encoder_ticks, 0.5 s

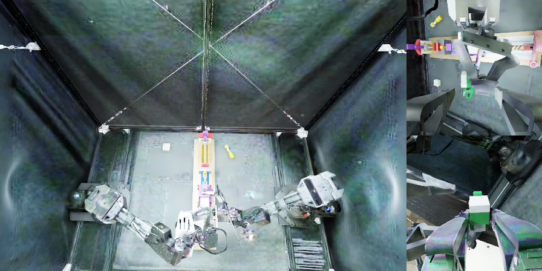R joints 17 3 36 28 -43 38, -96 40 255, 1 100 -4, 50 -4 -86, 22. L joints -30 21 -35 32 109 -21, -112 56 289, 50 -14 -86, -87 -3 -50, 56. Camera -208 17 1216, 45 -1 -89, 2 -100 2
2244,2080,2454,2372,1556,2479,22,1709,2284,1652,2406,3284,1810,56

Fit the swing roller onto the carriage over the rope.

2244,2080,2454,2372,1556,2479,0,1696,2298,1609,2412,3316,1820,57
